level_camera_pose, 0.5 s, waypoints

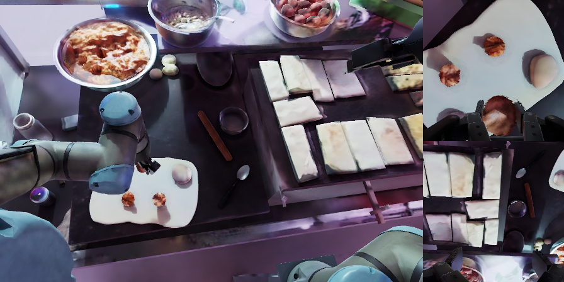R 316 343 338, -8 89 45, -98 0 -18, 87. L -144 768 296, 0 100 0, -81 0 59, 42. Camera 1056, 7 89 45, 100 -8 0
R579586335492589545402500482087 L464692324500600500419500559042

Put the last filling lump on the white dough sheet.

R579586335492589545402500482088 L464701324500600500419500559042
